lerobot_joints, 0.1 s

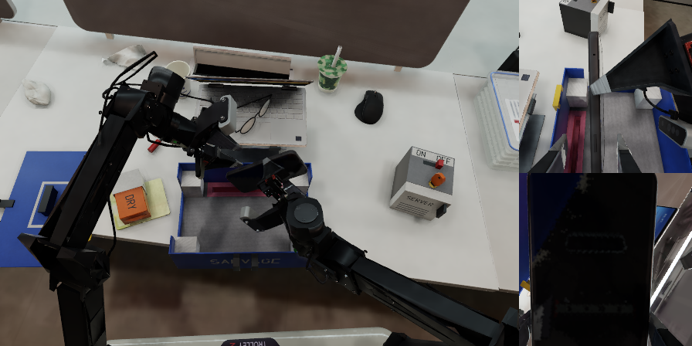R joints 45 80 46 16 28 -109, 363 -68 216, 93 24 -26, 10 51 86, 81. L joints -20 121 131 -78 52 57, 379 17 263, -7 -83 -56, -99 1 11, 40. Camera 4 8 850, 49 -5 -87, -4 -100 4
{"right_j1.pos": 44.6, "right_j2.pos": 79.5, "right_j3.pos": 46.1, "right_j4.pos": 16.5, "right_j5.pos": 28.5, "right_j6.pos": -109.1, "right_grip.pos": 93, "left_j1.pos": -20.0, "left_j2.pos": 120.8, "left_j3.pos": 131.1, "left_j4.pos": -78.3, "left_j5.pos": 52.2, "left_j6.pos": 56.6, "left_grip.pos": 45}

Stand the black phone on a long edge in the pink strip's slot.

{"right_j1.pos": 44.6, "right_j2.pos": 79.5, "right_j3.pos": 46.1, "right_j4.pos": 16.5, "right_j5.pos": 28.5, "right_j6.pos": -109.1, "right_grip.pos": 46, "left_j1.pos": -20.8, "left_j2.pos": 120.3, "left_j3.pos": 129.4, "left_j4.pos": -75.9, "left_j5.pos": 51.8, "left_j6.pos": 55.4, "left_grip.pos": 46}
